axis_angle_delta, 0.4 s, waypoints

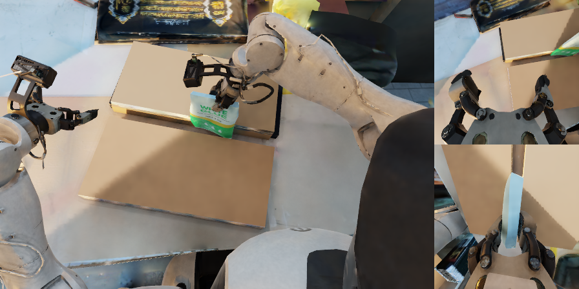R 486 99 210, -6 34 -94, 97 -19 -13, 27. L 457 454 268, 77 -28 -58, -36 -93 -3, 120. Camera 100 194 868, 37 -13 -92, -6 -99 11

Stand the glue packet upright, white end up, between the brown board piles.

right position: -0.2 -0.2 -2.3; rotation: -0.76 0.49 0.43 0.5; gripper: 0.0
